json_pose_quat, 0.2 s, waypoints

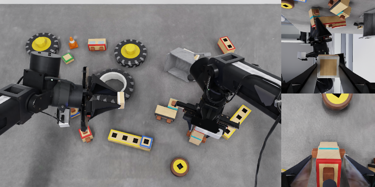R 271 -168 50, -24 9 -97, 40 91 -1, 45. L 297 60 182, 10 -93 -35, 99 11 -1, 31. Camera -3 2 716, 51 0 -86, 1 -100 1
{"right": {"position": [0.271, -0.168, 0.050], "rotation": [0.126, -0.205, -0.970, -0.019], "gripper": 0.045}, "left": {"position": [0.297, 0.060, 0.182], "rotation": [0.421, 0.547, 0.613, -0.383], "gripper": 0.031}}

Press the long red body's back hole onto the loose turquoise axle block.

{"right": {"position": [0.275, -0.169, 0.067], "rotation": [0.125, -0.206, -0.970, -0.019], "gripper": 0.046}, "left": {"gripper": 0.000}}
